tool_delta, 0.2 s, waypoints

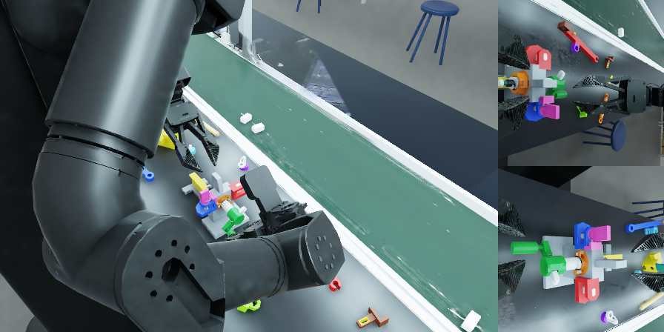R -19 641 503, -41 71 57, 81 0 58, 31. L -101 583 660, 49 55 -68, -80 -1 -59, 35. Camera 717, 0 66 75, 100 0 0

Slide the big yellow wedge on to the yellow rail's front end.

R534505488499498504495 L477495463496480495516
